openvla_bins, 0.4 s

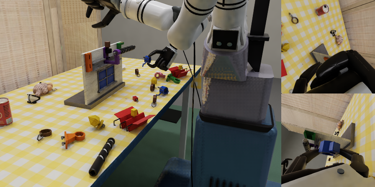R 41 -170 1229, -95 7 -32, -13 82 56, 34, tips -7 72 134, -6 128 141, -14 89 85, -32 88 81, -51 93 79. L -142 -208 697, -56 55 62, -46 -83 31, 29, tips 13 70 134, 15 122 140, 20 86 84, 37 87 77, 55 94 73. Camera 391, 0 -93 -35

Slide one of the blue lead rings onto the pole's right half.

118 120 130 176 96 141 0 128 128 128 128 128 128 128 128 128 128 128 128 128 128 128 128 128 128 128 128 128 82 128 128 128 128 128 128 128 128 128 128 128 128 128 128 128
